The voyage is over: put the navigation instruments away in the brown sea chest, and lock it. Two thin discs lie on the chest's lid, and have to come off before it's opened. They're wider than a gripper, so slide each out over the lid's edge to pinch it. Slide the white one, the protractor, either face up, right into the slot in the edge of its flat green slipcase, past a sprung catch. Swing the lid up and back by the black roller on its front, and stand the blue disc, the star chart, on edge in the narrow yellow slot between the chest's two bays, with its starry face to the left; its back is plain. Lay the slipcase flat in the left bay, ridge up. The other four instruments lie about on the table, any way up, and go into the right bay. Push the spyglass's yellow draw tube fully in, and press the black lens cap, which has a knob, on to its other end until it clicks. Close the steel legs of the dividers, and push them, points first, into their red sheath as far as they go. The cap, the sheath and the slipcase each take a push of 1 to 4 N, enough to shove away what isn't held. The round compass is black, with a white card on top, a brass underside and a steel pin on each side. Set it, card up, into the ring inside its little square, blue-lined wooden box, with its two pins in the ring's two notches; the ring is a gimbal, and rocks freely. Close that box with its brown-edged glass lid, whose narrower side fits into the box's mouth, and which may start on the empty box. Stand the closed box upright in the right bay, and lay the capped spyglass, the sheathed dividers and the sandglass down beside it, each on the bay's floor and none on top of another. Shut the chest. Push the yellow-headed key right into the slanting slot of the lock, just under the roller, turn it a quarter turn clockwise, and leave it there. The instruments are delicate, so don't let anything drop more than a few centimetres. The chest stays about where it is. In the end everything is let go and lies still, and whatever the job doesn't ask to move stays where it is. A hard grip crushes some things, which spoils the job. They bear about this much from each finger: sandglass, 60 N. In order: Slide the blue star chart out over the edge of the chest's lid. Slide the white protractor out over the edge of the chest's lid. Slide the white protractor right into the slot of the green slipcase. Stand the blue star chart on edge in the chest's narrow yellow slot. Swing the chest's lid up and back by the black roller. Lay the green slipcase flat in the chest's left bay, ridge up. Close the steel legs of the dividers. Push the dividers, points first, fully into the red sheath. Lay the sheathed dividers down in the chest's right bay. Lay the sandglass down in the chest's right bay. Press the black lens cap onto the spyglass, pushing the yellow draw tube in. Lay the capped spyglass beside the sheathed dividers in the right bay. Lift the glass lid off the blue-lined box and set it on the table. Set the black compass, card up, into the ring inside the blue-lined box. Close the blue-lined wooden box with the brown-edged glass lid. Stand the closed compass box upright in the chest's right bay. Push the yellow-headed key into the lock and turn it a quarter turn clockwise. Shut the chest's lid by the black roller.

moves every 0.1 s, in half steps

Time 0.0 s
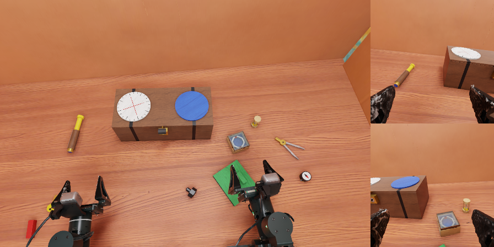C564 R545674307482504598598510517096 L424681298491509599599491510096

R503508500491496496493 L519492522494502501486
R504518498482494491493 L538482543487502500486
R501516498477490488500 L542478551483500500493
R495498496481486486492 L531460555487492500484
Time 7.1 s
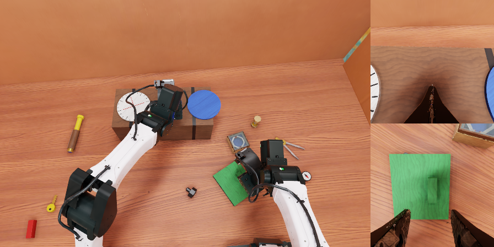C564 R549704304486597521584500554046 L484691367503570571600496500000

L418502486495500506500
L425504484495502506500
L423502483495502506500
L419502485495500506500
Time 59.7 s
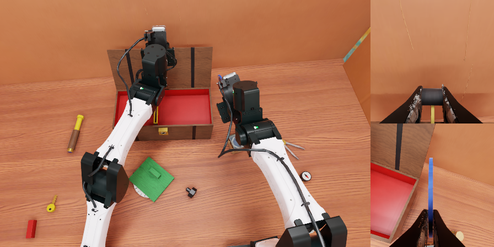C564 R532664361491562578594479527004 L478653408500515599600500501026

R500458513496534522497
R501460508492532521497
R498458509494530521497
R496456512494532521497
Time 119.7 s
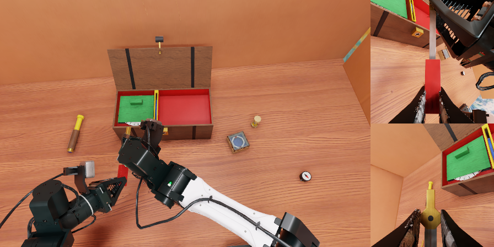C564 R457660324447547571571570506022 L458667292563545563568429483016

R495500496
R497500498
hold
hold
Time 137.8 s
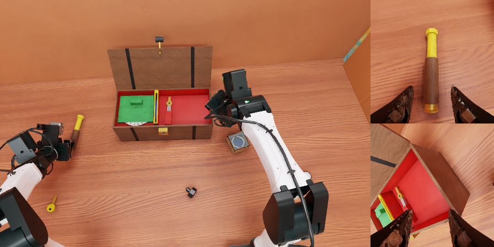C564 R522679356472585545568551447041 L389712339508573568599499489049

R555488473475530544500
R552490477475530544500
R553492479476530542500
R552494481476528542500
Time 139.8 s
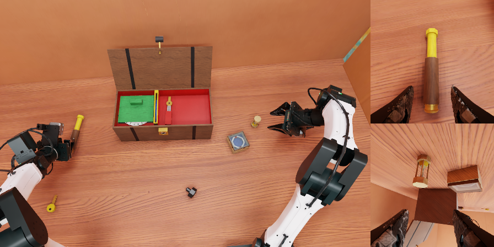C564 R575699353433570526471508405050 L389712339508573568599499489049

R515510524492514517500
R512508521494512515500
R512508521495512514500
R511508518495510514500
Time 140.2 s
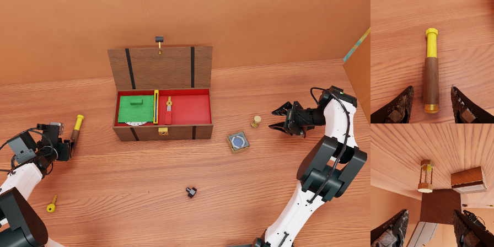C564 R576700354432568527467505406050 L389712339508573568599499489049

R511508518495510514500
R511508518495510514500
R508506516496508512500
R503502512499508512500
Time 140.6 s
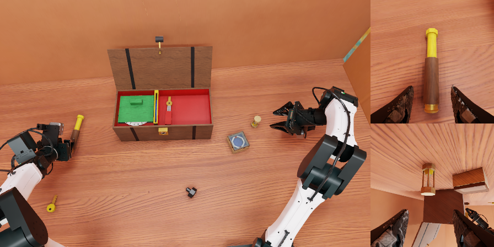C564 R578702355431567527465501406050 L389712339508573568599499489049

R502500511500506510500
R502500511501506508500
R502500511500506507500
R502500511500506507500
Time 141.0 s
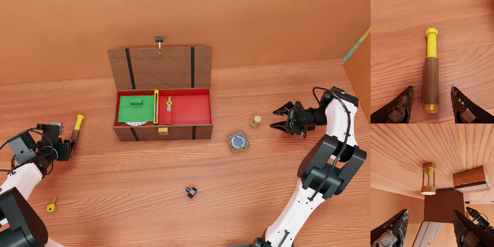C564 R578701355430566527464500407050 L389712339508573568599499489049

R500502510500504507500
R501502508
R501500506
hold
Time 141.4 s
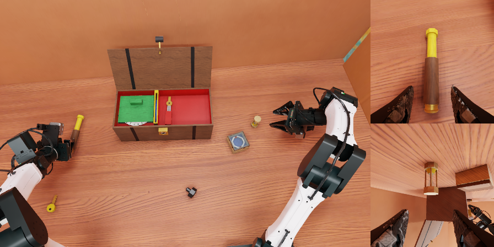C564 R578702356428564528463499407050 L389712339508573568599499489049

hold
hold
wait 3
R481516506
R465530514
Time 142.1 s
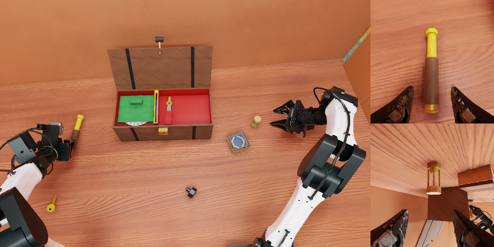C564 R579703358429564530462502408050 L389712339508573568599499489049

R453538510
R450526500492496504500
R453518500493496502500
R462518501
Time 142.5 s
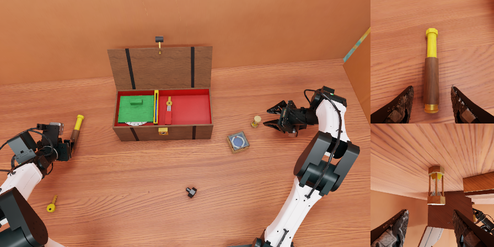C564 R574707360429564530462502407050 L389712339508573568599499489049

R463522500
R462518497495498504500
R465514497
R469514495
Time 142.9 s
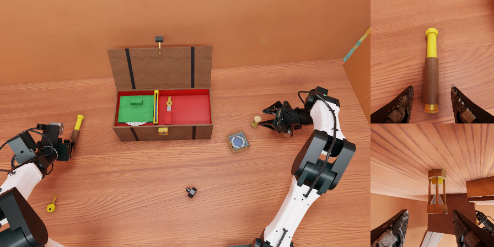C564 R571710361429564530462501407050 L389712339508573568599499489049

R469514495
R468514496
R469512495
R473508493
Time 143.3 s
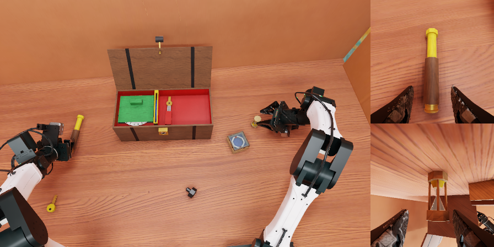C564 R569712362429564530462501407050 L389712339508573568599499489049

R477506491
R482504491
R482504491
R485500494
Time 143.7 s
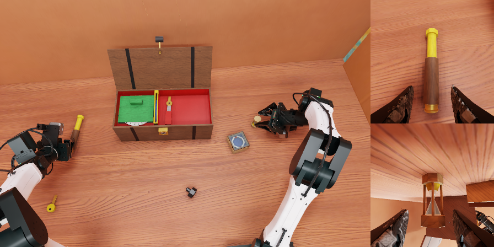C564 R568713361428564528462499407050 L389712339508573568599499489049

R491496498
R497492500
R500492500
R502492501
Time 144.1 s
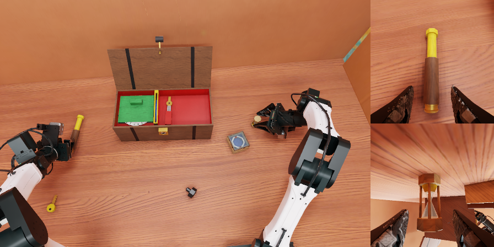C564 R566713361428564527463498407050 L389712339508573568599499489049

R502492501
R502490501
R502490501
R502490501
R502492501
R502492501
R502496501
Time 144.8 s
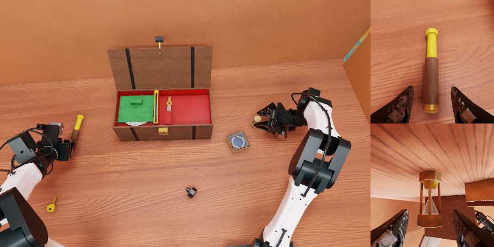C564 R566712361428564528463499407050 L389712339508573568599499489049

hold
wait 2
R500500500500500500495
R500500500500500500495
R500500500500500500492
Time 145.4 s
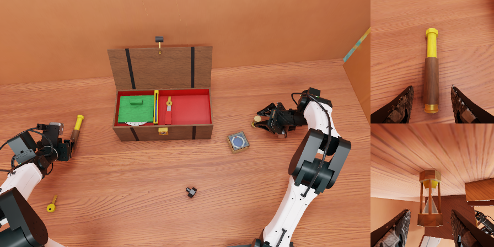C564 R566712361428564528463499407045 L389712339508573568599499489049

R500500500500500500492
R500500500500500500492
R500500500500500500492
R500500500500500500492
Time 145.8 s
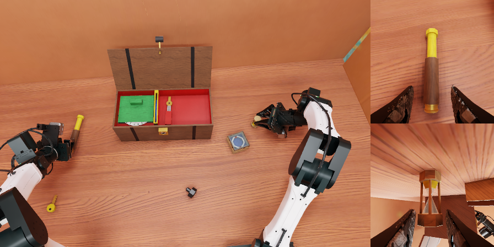C564 R566712361428564528463499407032 L389712339508573568599499489049

R500500500500500500492
R500500500500500500492
R500500500500500500492
R500500500500500500492
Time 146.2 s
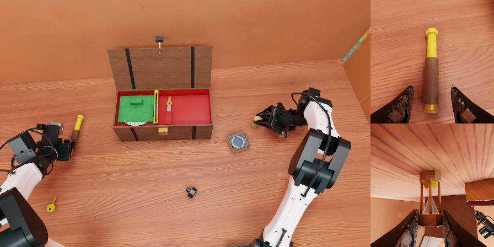C564 R566712361428564528463499407026 L389712339508573568599499489049

R500500500500500500495
R500500500500500500495
R500500500500500500506
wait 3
R502472501501500498500
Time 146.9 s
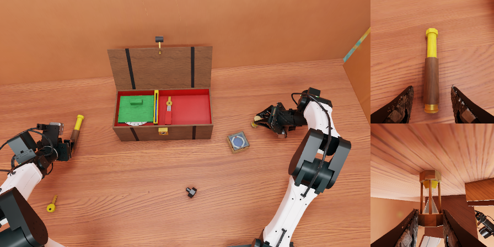C564 R566712361428564528463499407025 L389712339508573568599499489049

R500442503502500497500
R497418508510496490500
R494406518519492484500
R480414517523482475500
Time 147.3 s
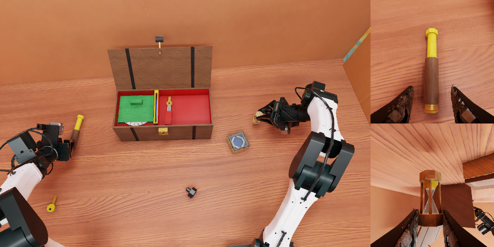C564 R565701361429565529465503407025 L389712339508573568599499489049

R469430515524474468500
R463444513526470462500
R464452511528468459500
R468456509529468457500
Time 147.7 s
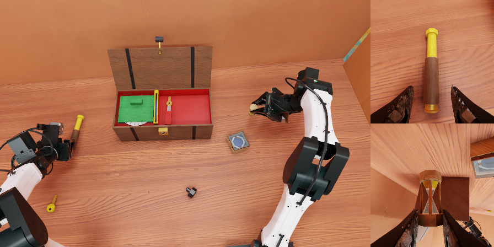C564 R557691362435571527480518404025 L389712339508573568599499489049

R472458511529468457500
R473464513529468457500
R473466513531468455500
R473470513529468454500
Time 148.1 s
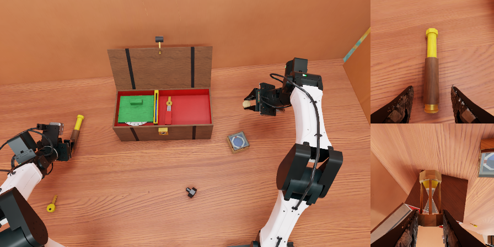C564 R551686363443578526497531405025 L389712339508573568599499489049

R472470514531468455500
R474474515531468455500
R475474517532468454500
R476478515532468454500
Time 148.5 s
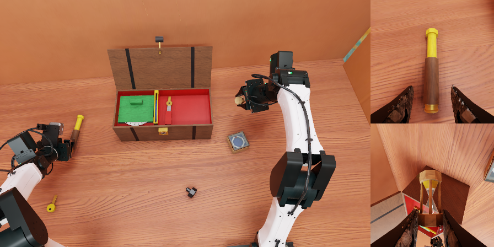C564 R543680365454583530523544413025 L389712339508573568599499489049

R478482513529470454500
R477488511527470453500
R477496508525470453500
R477502508525470453500
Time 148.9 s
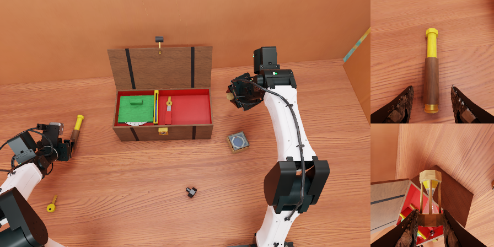C564 R536676366463585536542551425025 L389712339508573568599499489049

R478502509525470453500
R480502507525472453500
R480502507526472452500
R480504507526472452500
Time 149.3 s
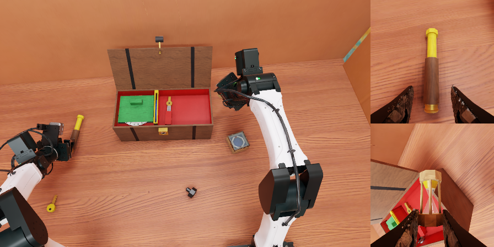C564 R528674368473585545564551442025 L389712339508573568599499489049

R478504509524472451500
R480506510524472451500
R480508510526472452500
R481510508526472452500
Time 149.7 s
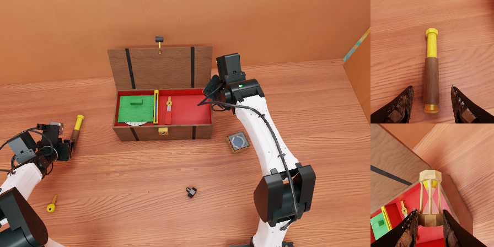C564 R522674369480583552579545459025 L389712339508573568599499489049

R481512508524474451500
R481514508525474449500
R480518510525474449500
R484522508523474452500
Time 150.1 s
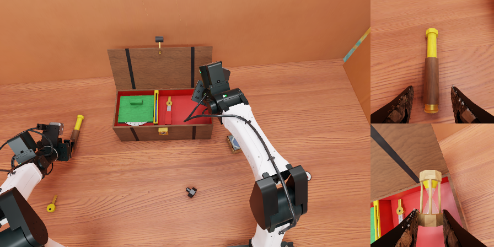C564 R514676370486577562593532481026 L389712339508573568599499489049

R490524507521478456500
R494522505519482462500
R498518503515486466500
R500514503513490470500
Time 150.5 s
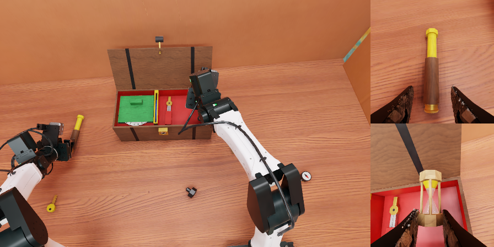C564 R510679371489574567597521493026 L389712339508573568599499489049

R502510504512492474500
R501510506511494476500
R501512506509494477500
R499512504511494478500
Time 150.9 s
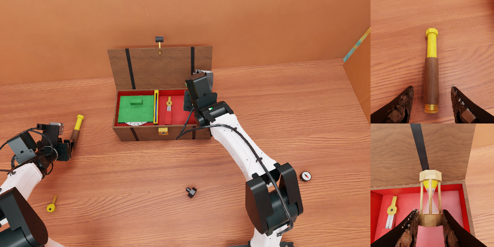C564 R507680371491570571599513500026 L389712339508573568599499489049

R503514502507496480500
R507512500503498482500
R510506503502502487500
R512506504503502490500
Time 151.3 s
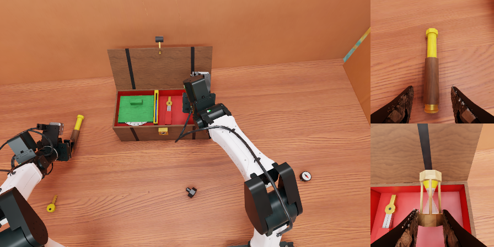C564 R507681371491569571599510503026 L389712339508573568599499489049

R509506504503504490500
R509506504502504491500
R508506503503502492500
R505506504
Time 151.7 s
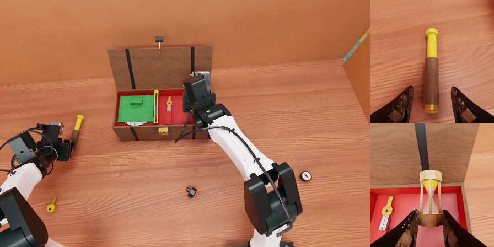C564 R508681372494568573600507502026 L389712339508573568599499489049

R503508500
R501506498
R500506500
R500504500
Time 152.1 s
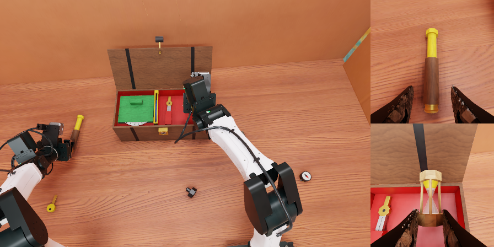C564 R508681372495568573600505502026 L389712339508573568599499489049

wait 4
R500526500494500498500
R498550499488500496500
R498566499486500495500
R500578500482500494500
R498574499484500495500
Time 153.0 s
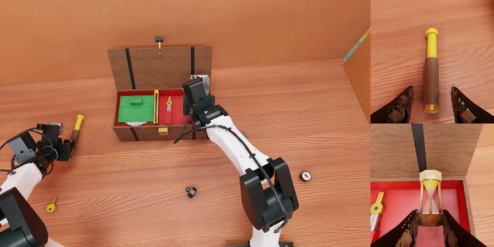C564 R508688372497572570600503501026 L389712339508573568599499489049

R498554499488500496500
R498544499490500497500
R498542499490500497500
R498544499490500497500
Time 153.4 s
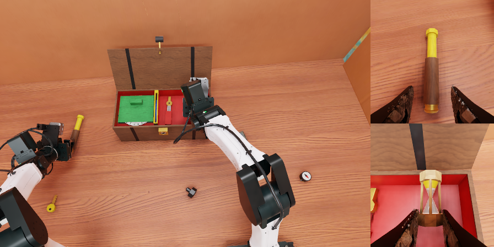C564 R508692372498574568600502501026 L389712339508573568599499489049

R498544499490500497500
R498540499490500497500
R498540499490500497500
R498540499491500498500
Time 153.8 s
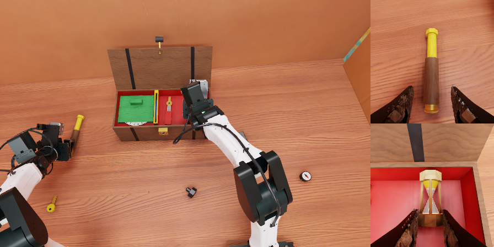C564 R509696371499576566600501501026 L389712339508573568599499489049

R497530500493500500500
R497524500494500498500
R497522500
R497522500
R497522500
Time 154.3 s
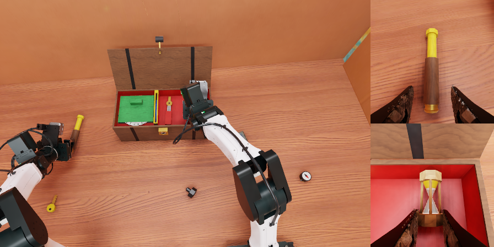C564 R509697371499576565600500501026 L389712339508573568599499489049

R497520500
R497516500
R498504503
R496496505
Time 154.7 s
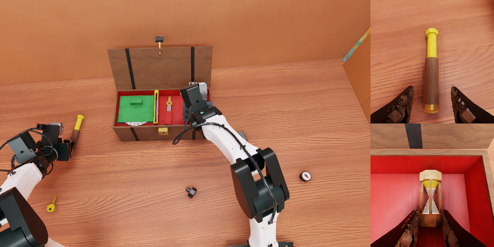C564 R509700371500578563600499501026 L389712339508573568599499489049

R496496505
R498496503
R498496503
R499496502
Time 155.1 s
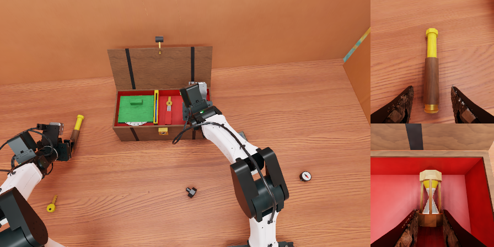C564 R508700371500578563600499501026 L389712339508573568599499489049

R499496502
hold
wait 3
R500498500500500503514
R500498500500500503509
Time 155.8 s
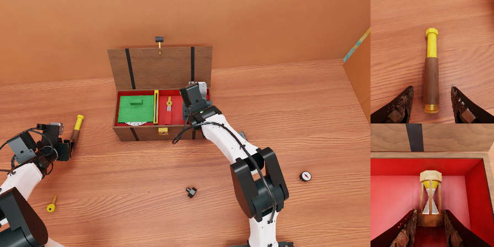C564 R508699371500577563600499501034 L389712339508573568599499489049

hold
hold
hold
hold
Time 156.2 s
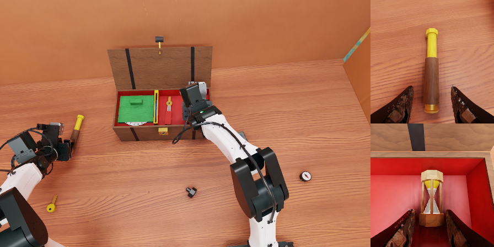C564 R508699371499578563600500502035 L389712339508573568599499489049

hold
R502462501508500503500
R499428502515500506500
R499412502517500508500
R500402500520502510500
R489416502514502511500
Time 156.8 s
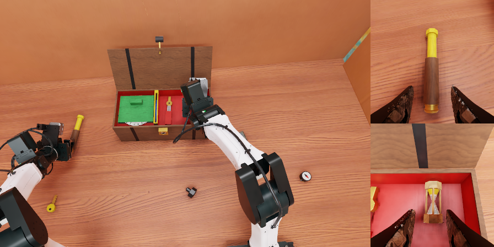C564 R508692372497574567600502502035 L389712339508573568599499489049

R477434501509502512500
R448460503499500514500
R422476504492500517500
R411494509488498519500
